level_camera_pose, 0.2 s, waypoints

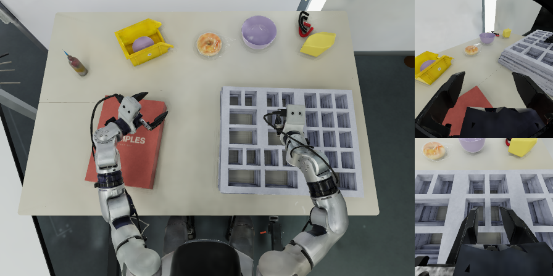R 234 761 270, 2 63 77, 100 1 -3, 35. L -161 714 297, 68 28 68, 70 3 -71, 82. Camera 880, -1 97 26, 100 1 0
R558690317502563577600501497035 L460679324568528568570503429082

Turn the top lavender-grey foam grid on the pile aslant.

R558691317502563578600500497034
